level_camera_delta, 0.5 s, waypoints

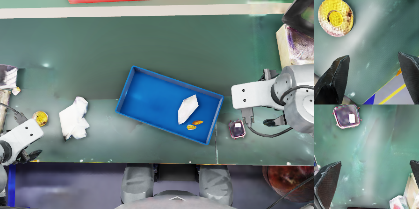R 209 598 89, 0 100 -4, -5 4 100, 81. L -367 671 1, 7 98 17, 60 10 -80, 55. Camera 700, -6 99 15, 100 6 0

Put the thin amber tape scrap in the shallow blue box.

R500500500500500500501 L506500451483550520501
